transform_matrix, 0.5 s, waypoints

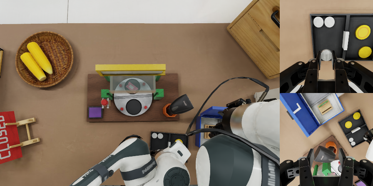R 466 -224 303, 0 0 -100, -80 60 0, 52. L 324 -63 55, 1 3 -100, -10 -99 -3, 25. Camera 484 11 870, 13 1 -99, -1 -100 -1
right matrix: -0.599 -0.801 0.000 0.466 -0.801 0.599 0.004 -0.224 -0.003 0.002 -1.000 0.303; gripper: 0.052
left matrix: 0.995 -0.098 0.006 0.324 -0.098 -0.995 0.027 -0.063 0.004 -0.027 -1.000 0.055; gripper: 0.025

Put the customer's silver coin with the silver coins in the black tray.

right matrix: -0.603 -0.797 -0.002 0.465 -0.797 0.603 -0.002 -0.223 0.003 0.001 -1.000 0.303
left matrix: 0.996 -0.092 0.007 0.312 -0.092 -0.995 0.026 -0.065 0.004 -0.027 -1.000 0.039; gripper: 0.001
